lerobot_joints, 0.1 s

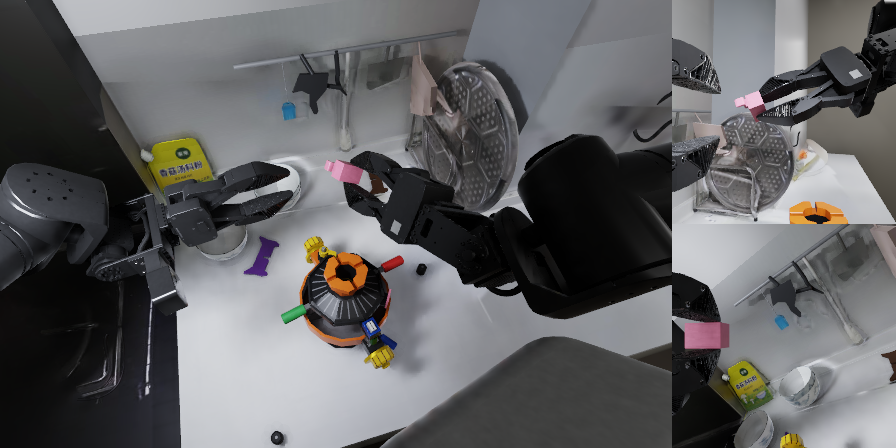R joints -117 -46 94 -136 79 -55 56, 497 -41 350, 87 31 -38, -48 44 -76, 25. L joints -118 42 -141 -74 -12 -54 48, 512 60 339, 13 -99 0, 0 0 -100, 43. Camera 143 81 766, 54 -15 -83, -26 -97 0
{"right_j1.pos": -116.7, "right_j2.pos": -46.3, "right_j3.pos": 94.1, "right_j4.pos": -136.2, "right_j5.pos": 78.9, "right_j6.pos": -54.8, "right_j7.pos": 55.5, "right_grip.pos": 28, "left_j1.pos": -117.9, "left_j2.pos": 41.9, "left_j3.pos": -141.3, "left_j4.pos": -74.0, "left_j5.pos": -12.3, "left_j6.pos": -53.7, "left_j7.pos": 47.6, "left_grip.pos": 46}

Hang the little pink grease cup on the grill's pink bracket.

{"right_j1.pos": -115.4, "right_j2.pos": -44.0, "right_j3.pos": 97.1, "right_j4.pos": -138.0, "right_j5.pos": 89.0, "right_j6.pos": -56.5, "right_j7.pos": 55.9, "right_grip.pos": 0, "left_j1.pos": -117.9, "left_j2.pos": 41.9, "left_j3.pos": -141.3, "left_j4.pos": -74.0, "left_j5.pos": -12.3, "left_j6.pos": -53.7, "left_j7.pos": 47.6, "left_grip.pos": 46}
